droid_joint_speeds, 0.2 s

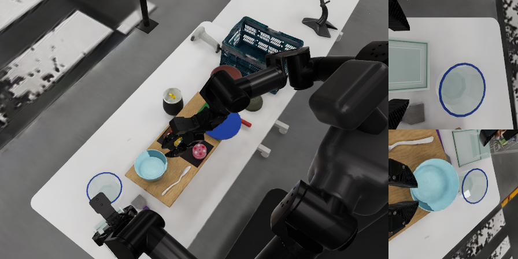R joints -52 -15 65 -95 -50 61 -14, 501 110 178, 47 46 -75, 82 -55 18, 21. L joints -16 39 -4 -92 22 68 -20, 519 413 113, 52 -10 -85, -21 -98 -1, 102. Camera 91 552 1332, 28 -42 -86, -83 -55 0

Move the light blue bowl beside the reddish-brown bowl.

[-0.47, 0.44, 0.47, 0.32, 0.14, 0.11, 0.61, 0.78, 0.00, 0.00, 0.00, 0.00, 0.00, 0.00, 0.00, 0.00]
